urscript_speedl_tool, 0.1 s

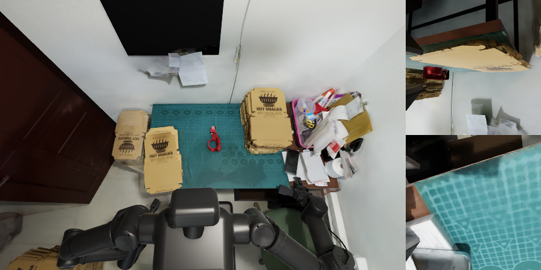R 554 1243 137, 12 88 46, 23 -47 85, 84. L -273 1168 33, 38 13 91, 4 -99 13, 40. Camera 1237, -1 93 36, 100 1 0

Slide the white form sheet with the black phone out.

speedl(in_tool([0.005, 0.002, 0.009, 0.00, 0.00, 0.00]), a=5) # right
rq_move(53) # right
speedl(in_tool([0.000, 0.000, 0.000, 0.00, 0.00, 0.00]), a=5) # left
rq_move(159) # left
